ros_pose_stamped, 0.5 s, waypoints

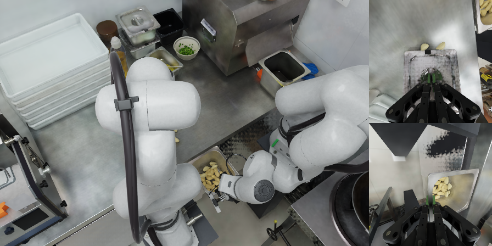R -4 26 -33, 45 0 -89, 89 0 45, 12. L 335 133 68, 6 11 -99, -90 44 -1, 8. Camera -319 431 1233, 44 -29 -85, -55 -83 0
right_pose: {position: {x: -0.0038, y: 0.0258, z: -0.0327}, orientation: {x: 0.687, y: 0.689, z: 0.164, w: 0.165}}
right_gripper: {position: 0.0115}
left_pose: {position: {x: 0.3349, y: 0.1334, z: 0.0675}, orientation: {x: -0.529, y: 0.846, z: 0.031, w: 0.056}}
left_gripper: {position: 0.0080}

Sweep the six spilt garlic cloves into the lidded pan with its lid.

right_pose: {position: {x: -0.0031, y: 0.0256, z: -0.0329}, orientation: {x: 0.686, y: 0.689, z: 0.165, w: 0.165}}
right_gripper: {position: 0.0000}
left_pose: {position: {x: 0.3303, y: 0.0650, z: 0.0561}, orientation: {x: -0.248, y: 0.969, z: 0.005, w: 0.022}}
left_gripper: {position: 0.0000}
